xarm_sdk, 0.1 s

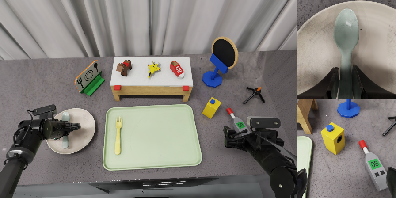R 227 -302 168, 79 -1 -61, -2 -100 -1, 96. L 286 327 43, 37 9 -92, 22 -98 0, 15. Camera 4 -2 722, 53 0 -85, -2 -100 -1
right.set_servo_cartesian([227.1, -302.2, 168.3, -179.2, -52.4, -1.6])
right.set_gripper_position(817)
left.set_servo_cartesian([285.5, 327.3, 42.9, -179.9, -22.6, 12.7])
left.set_gripper_position(131)

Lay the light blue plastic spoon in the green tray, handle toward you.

right.set_servo_cartesian([227.1, -302.4, 168.4, -179.4, -52.5, -1.4])
right.set_gripper_position(822)
left.set_servo_cartesian([286.4, 326.3, 61.2, -180.2, -23.1, 12.7])
left.set_gripper_position(0)
